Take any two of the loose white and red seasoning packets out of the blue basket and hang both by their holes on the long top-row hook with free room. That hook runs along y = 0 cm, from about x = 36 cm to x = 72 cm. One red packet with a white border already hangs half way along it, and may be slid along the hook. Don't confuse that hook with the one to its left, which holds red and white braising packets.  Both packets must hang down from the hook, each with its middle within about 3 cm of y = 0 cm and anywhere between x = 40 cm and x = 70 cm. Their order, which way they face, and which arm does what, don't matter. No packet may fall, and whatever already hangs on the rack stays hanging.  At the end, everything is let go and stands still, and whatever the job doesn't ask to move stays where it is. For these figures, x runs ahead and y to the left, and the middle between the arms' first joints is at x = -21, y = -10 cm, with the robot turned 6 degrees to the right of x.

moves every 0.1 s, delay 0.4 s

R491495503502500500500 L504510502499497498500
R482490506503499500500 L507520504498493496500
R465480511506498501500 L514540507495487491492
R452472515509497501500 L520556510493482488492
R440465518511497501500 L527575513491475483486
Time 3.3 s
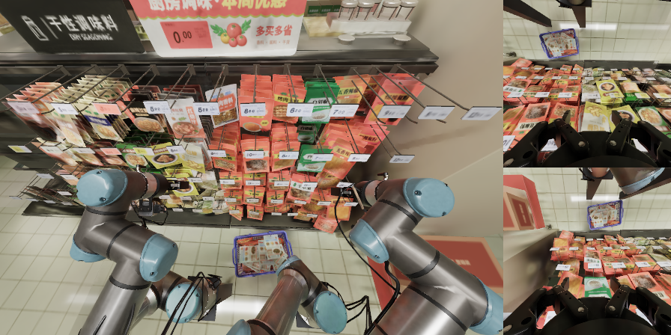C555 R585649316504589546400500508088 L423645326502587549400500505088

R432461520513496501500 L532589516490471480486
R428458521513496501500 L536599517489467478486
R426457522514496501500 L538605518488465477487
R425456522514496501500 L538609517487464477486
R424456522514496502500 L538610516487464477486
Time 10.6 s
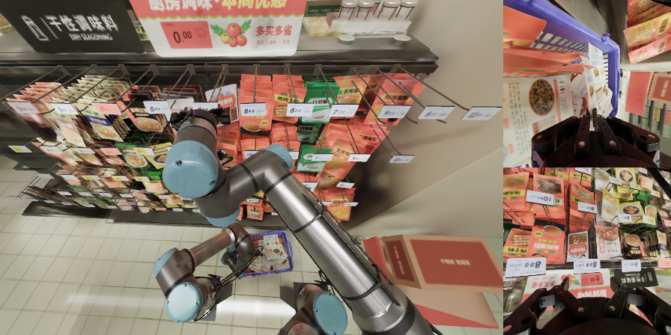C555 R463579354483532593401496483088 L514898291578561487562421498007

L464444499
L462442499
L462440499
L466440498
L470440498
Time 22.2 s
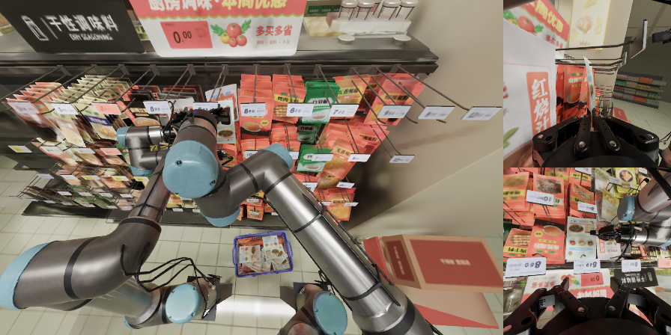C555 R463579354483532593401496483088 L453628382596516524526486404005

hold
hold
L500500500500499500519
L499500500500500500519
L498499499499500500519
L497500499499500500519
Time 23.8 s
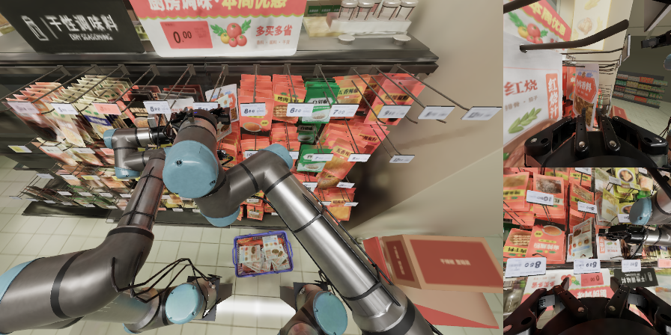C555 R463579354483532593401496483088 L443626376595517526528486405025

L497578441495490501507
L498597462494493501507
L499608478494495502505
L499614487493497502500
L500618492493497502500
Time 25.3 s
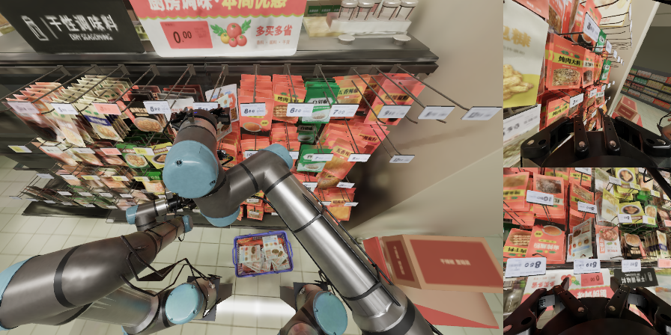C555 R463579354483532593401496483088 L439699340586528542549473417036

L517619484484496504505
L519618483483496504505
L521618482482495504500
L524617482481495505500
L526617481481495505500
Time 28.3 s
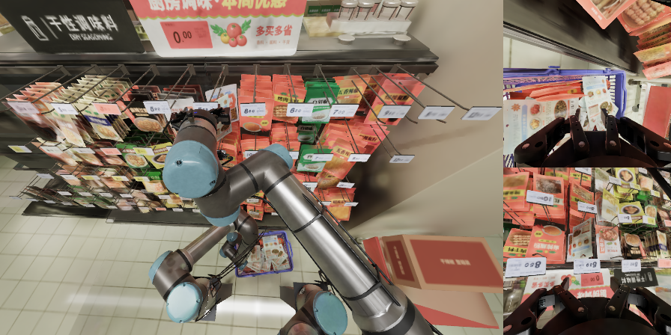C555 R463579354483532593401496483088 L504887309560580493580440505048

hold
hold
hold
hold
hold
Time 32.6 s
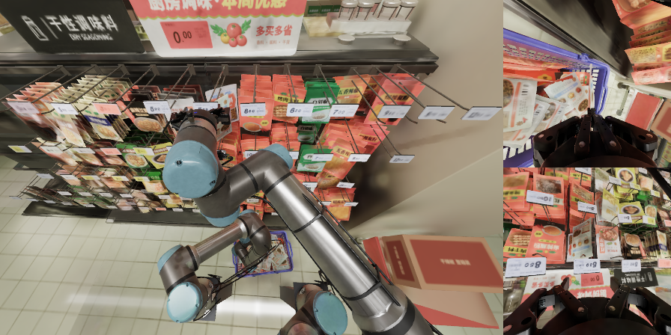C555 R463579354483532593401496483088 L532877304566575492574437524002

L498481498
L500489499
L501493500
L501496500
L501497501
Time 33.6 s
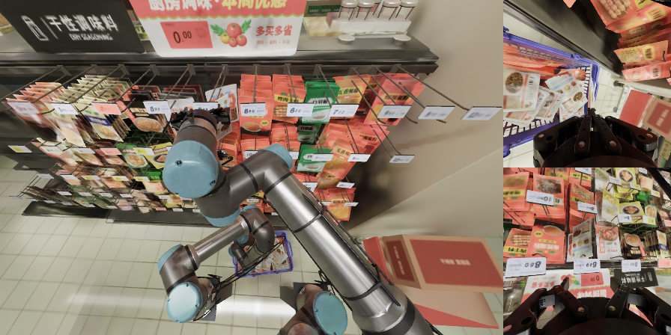C555 R463579354483532593401496483088 L529861301566575492574437524002

L495491502504501499498
L488481504507502499498
L477463508513505498498
L469447511518507497498
L458428515524509495498
L451414518529511494498
L445404520533512494498
L442398521535513494498
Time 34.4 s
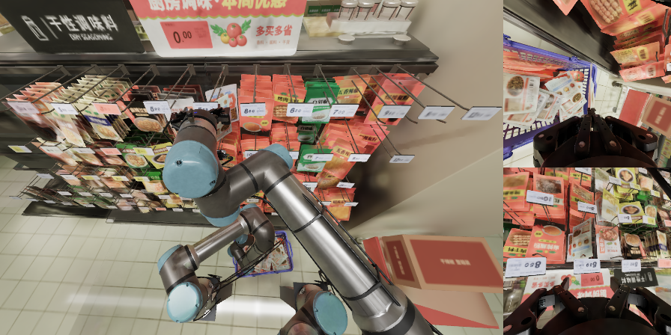C555 R463579354483532593401496483088 L527857302567574495574435519002

L440395522536513494498
L440394522536514494498
L441392521536514494498
L443391521535514494498
L445389520535513494498
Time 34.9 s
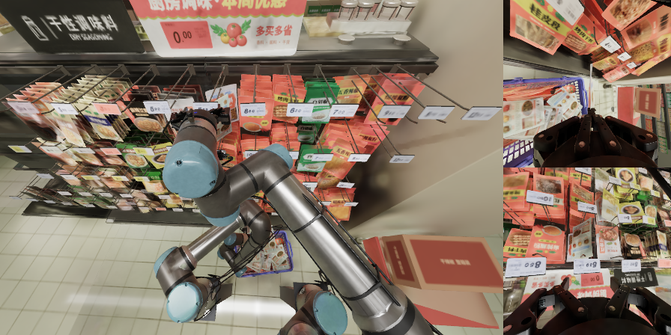C555 R463579354483532593401496483088 L513832308572569508570429490002

L448388520534513494498
L451386519533512494498
L454385519532512494498
L458383518531512494498
L461383517530512494498
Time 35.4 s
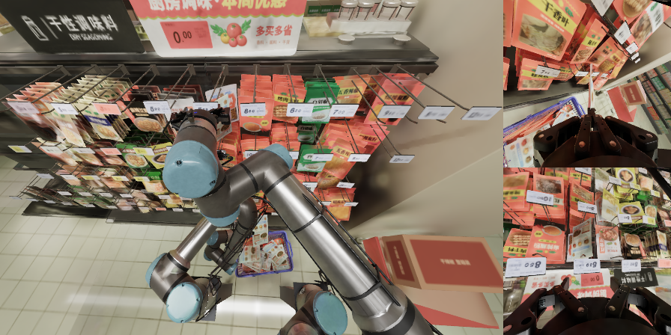C555 R463579354483532593401496483088 L496799315578558521561435455002

L465381517529511495498
L468380516528511495498
L471379515527510495498
L472379515526510495498
L473379514525509495498
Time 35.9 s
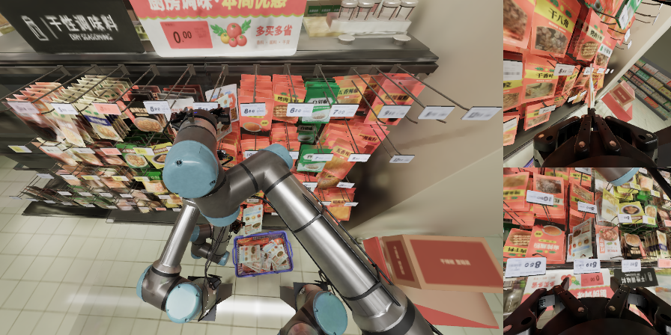C555 R463579354483532593401496483088 L483765322585545528549450429002

L473379514524509495498
L472379514522509495498
L472379514520508496498
L471379515518508496498
L470379515517507496498
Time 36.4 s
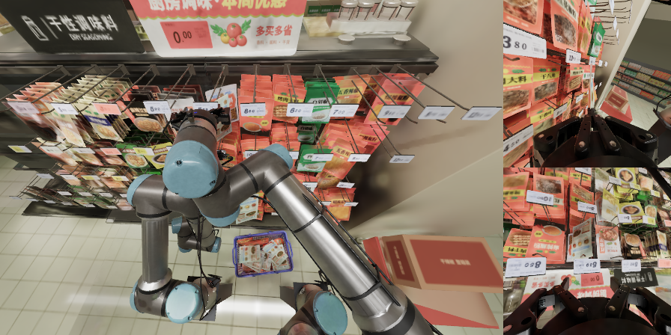C555 R463579354483532593401496483088 L474729327590532529538470413002

L468379515515506496498
L467379514513506496498
L466379514511505496498
L466379514510505496498
L467380516510505496498
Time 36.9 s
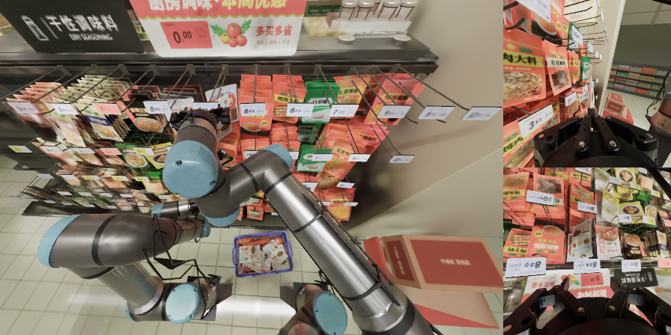C555 R463579354483532593401496483088 L466693333594521527530488405002

L468381518510505497498
L473388522510504497498
L478394527510503498498
L484405529510502499498
L490418530509501500498
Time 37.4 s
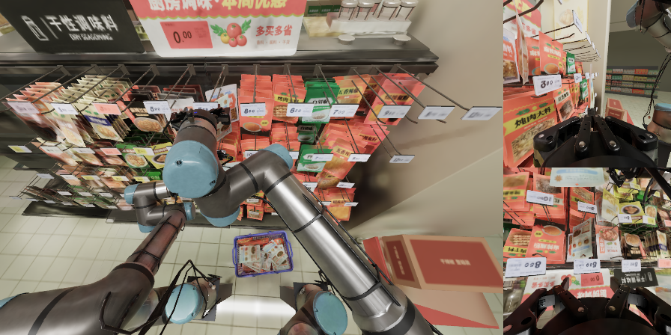C555 R463579354483532593401496483088 L456658338596515523524498403002

L494437527507501500498
L497451524506500500498
L499469517504500500498
L500481511
L500490506
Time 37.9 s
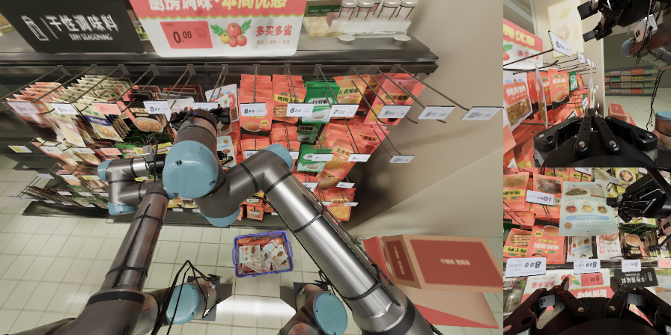C555 R463579354483532593401496483088 L450628346597511521521508402002

L500496503
L500499502
hold
hold
hold
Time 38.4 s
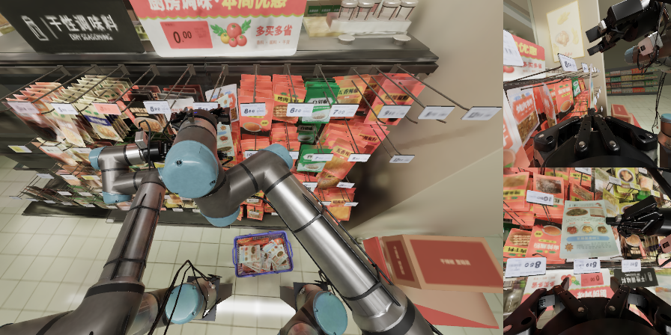C555 R463579354483532593401496483088 L449618351597510522521512403002

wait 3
L499499507502500501498
L498498513505500501498
L496497520508500502498
L495497525510500502498
L495497527510500502498
L494497528511500502498
L495503526509500502498
L496508523507500501498
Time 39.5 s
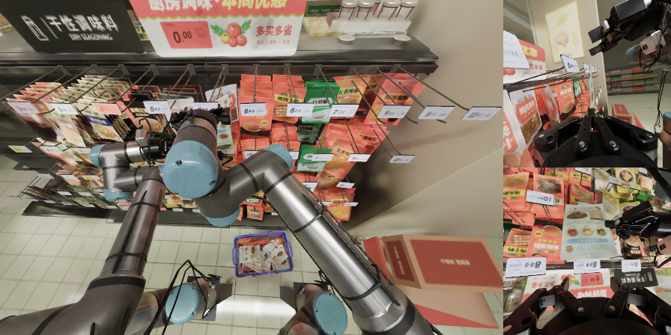C555 R463579354483532593401496483088 L449618354597510522520515403002

L498514519503500500498
L499519515499500500498
L501515513493500499498
L502510512488500498498
L503506511486500498498
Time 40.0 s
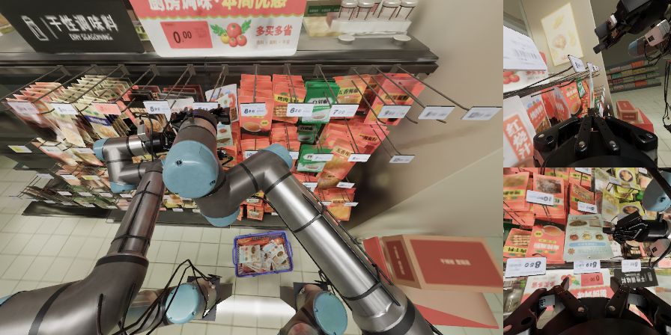C555 R463579354483532593401496483088 L448618362597509523520525405002

L503501511484500498498
L502500508488500498498
L501500506492500499498
L501500503495500499498
hold
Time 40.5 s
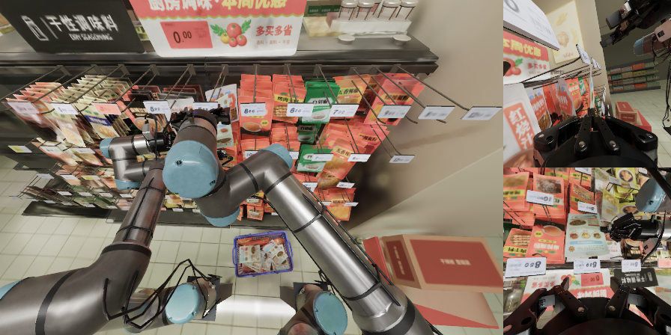C555 R463579354483532593401496483088 L448622366597510522520518404002

hold
hold
hold
hold
L500499501499500500498
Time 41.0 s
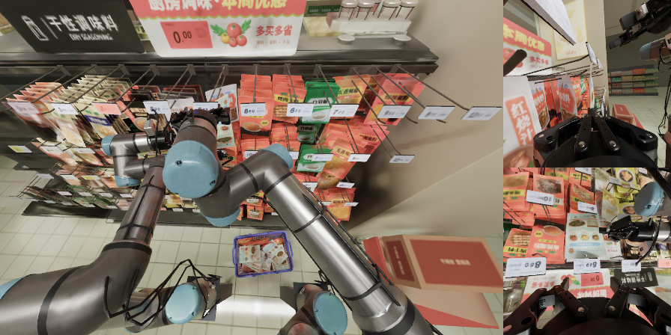C555 R463579354483532593401496483088 L448622368597510521520509403002

L500499503497500500498
L501499504496500500498
L501500504496500500498
L501501504495500499498
L501502504495500499498
L501504506494500499498
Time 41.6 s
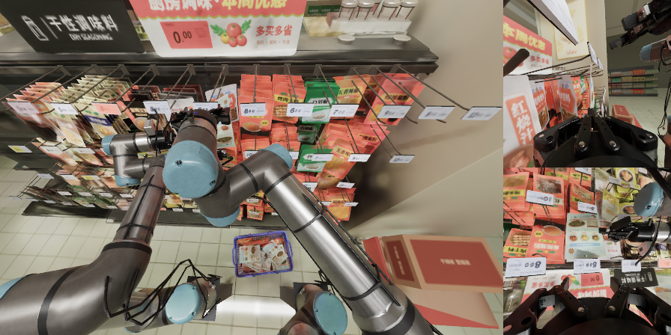C555 R463579354483532593401496483088 L449621368597511521520508402002

L502505507493500499498
L502506509492500498498
L503507510491500498498
L503507511490499498498
L503506512490499498498
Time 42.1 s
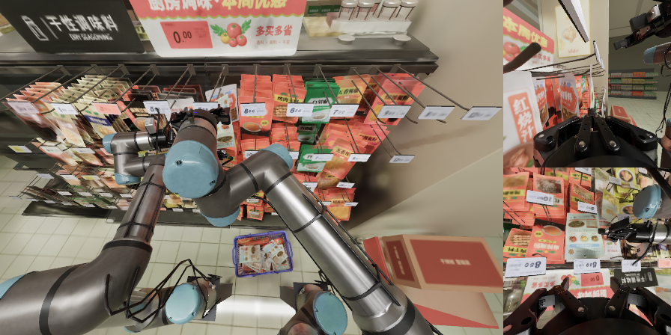C555 R463579354483532593401496483088 L449622369597511520520502402002

L503505514490497498498
L503504516491496498498
L504504517492495498498
L504503517493494498498
L504502515494495498498
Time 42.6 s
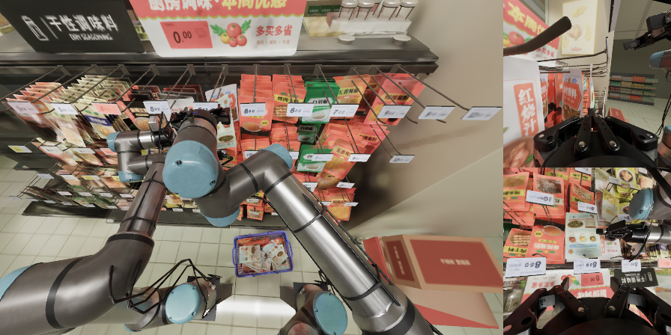C555 R463579354483532593401496483088 L450624372597511520521492402002

L503502512495495499498
L502501508497497499498
L501501505
L500501503
L500500501
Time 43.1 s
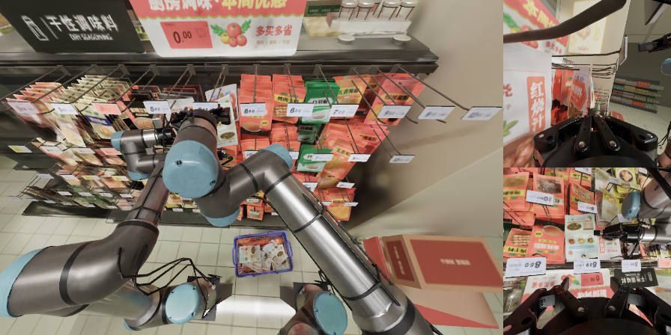C555 R463579354483532593401496483088 L451625377597511524525484405002

hold
hold
hold
L500500500500500500522
L499500500500500500522
